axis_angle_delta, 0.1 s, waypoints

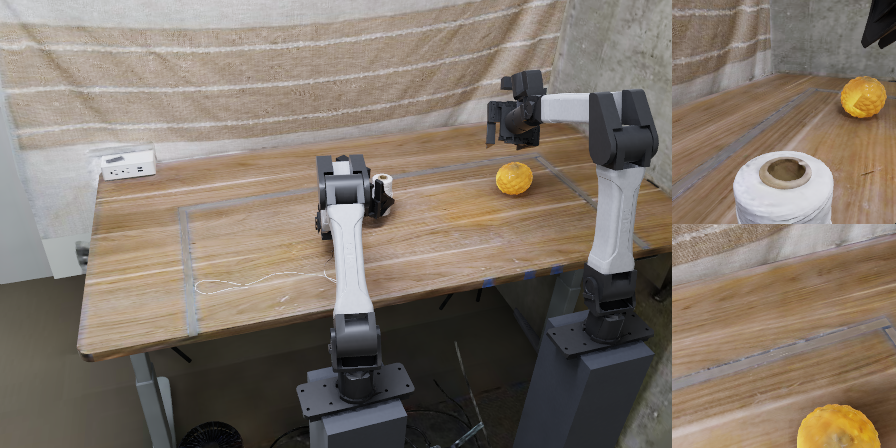R 510 -298 153, 80 -18 -58, -27 -96 -7, 74. L 536 6 36, 44 -90 0, -90 -44 -1, 47. Camera -654 472 832, 79 -23 -57, -28 -96 0

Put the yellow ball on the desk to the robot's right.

right position: -1.2 0.1 -2.7; rotation: 0.23 0.46 -0.86 23.5
left position: 0.0 0.0 0.0; rotation: 0.46 0.88 -0.07 0.4; gripper: 4.0
